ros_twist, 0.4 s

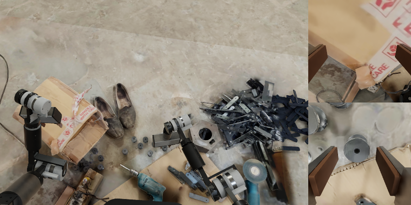R 514 -73 48, 0 0 -100, 22 -98 0, 41. L 491 470 335, 2 -2 -100, 2 -100 2, 74. Camera 79 -25 1445, 45 2 -89, 7 -100 1

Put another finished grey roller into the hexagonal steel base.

right_twist: {linear: {x: 0.002, y: -0.003, z: -0.050}, angular: {x: 0.00, y: 0.00, z: 0.00}}
right_gripper: {position: 0.042}
left_twist: {linear: {x: 0.000, y: 0.000, z: 0.000}, angular: {x: 0.00, y: 0.00, z: 0.00}}
left_gripper: {position: 0.074}
